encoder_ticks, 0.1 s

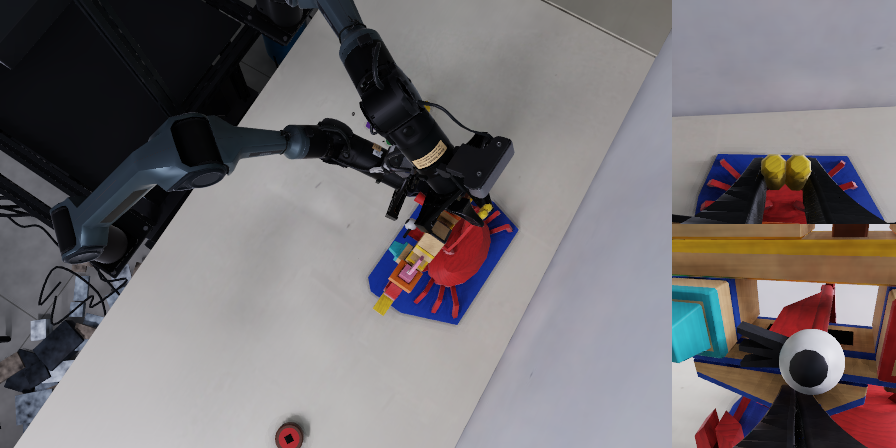R joints 57 145 -101 68 -48 -46, 484 110 121, 97 17 -18, 17 -99 0, 0. L joints -35 120 -126 28 55 -39, 537 58 282, 78 -2 -62, -3 -100 -1, 22. Camera 453 -195 964, -12 18 -98, 84 55 0
2699,3694,903,2819,1504,1530,0,1649,3418,615,2372,2672,1610,22

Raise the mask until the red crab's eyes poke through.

2695,3695,898,2826,1502,1527,0,1650,3408,626,2377,2657,1605,21
